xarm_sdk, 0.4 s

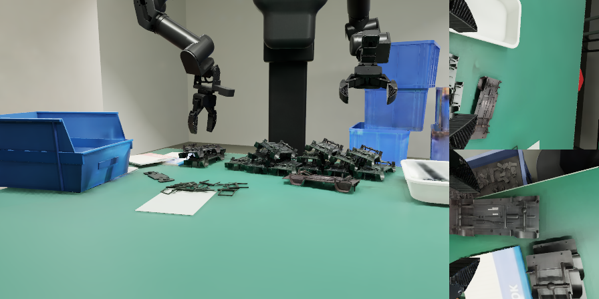R -76 -335 86, -6 -12 -99, 86 -51 1, 88. L 267 213 218, 80 -16 -58, -18 -98 2, 105. Camera 1393 -61 268, -98 -12 -17, -12 99 -1
right.set_servo_cartesian([-76.0, -335.3, 86.4, 179.6, 8.0, 59.6])
right.set_gripper_position(709)
left.set_servo_cartesian([267.5, 213.5, 217.9, 178.1, -54.6, -9.0])
left.set_gripper_position(850)

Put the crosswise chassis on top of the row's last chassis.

right.set_servo_cartesian([-82.3, -334.6, 86.3, 179.8, 8.2, 59.7])
right.set_gripper_position(714)
